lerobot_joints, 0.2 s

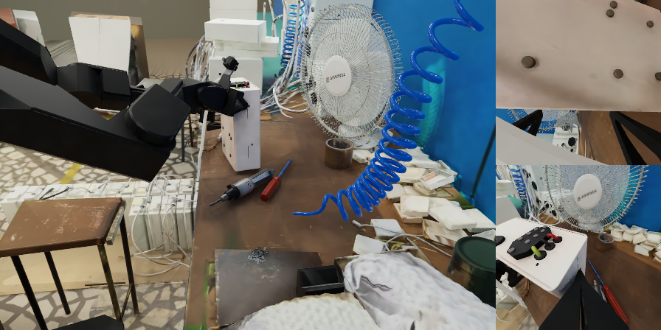R joints -58 -5 75 -64 -53 -43 25, 619 135 210, 85 32 -41, 36 -93 1, 0. L joints 42 -29 -28 33 -44 6 51, 642 322 126, 76 -64 -8, -20 -11 -97, 99. Camera 277 -739 546, 33 81 -48, 93 -37 0
{"right_j1.pos": -58.3, "right_j2.pos": -4.6, "right_j3.pos": 75.4, "right_j4.pos": -63.9, "right_j5.pos": -53.3, "right_j6.pos": -42.9, "right_j7.pos": 25.0, "right_grip.pos": 0, "left_j1.pos": 42.1, "left_j2.pos": -29.1, "left_j3.pos": -28.1, "left_j4.pos": 33.0, "left_j5.pos": -43.8, "left_j6.pos": 6.0, "left_j7.pos": 51.2, "left_grip.pos": 99}

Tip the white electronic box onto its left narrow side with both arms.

{"right_j1.pos": -61.8, "right_j2.pos": -6.1, "right_j3.pos": 75.3, "right_j4.pos": -64.3, "right_j5.pos": -56.4, "right_j6.pos": -38.7, "right_j7.pos": 24.0, "right_grip.pos": 0, "left_j1.pos": 41.8, "left_j2.pos": -25.8, "left_j3.pos": -26.3, "left_j4.pos": 33.0, "left_j5.pos": -40.1, "left_j6.pos": 3.8, "left_j7.pos": 52.5, "left_grip.pos": 99}
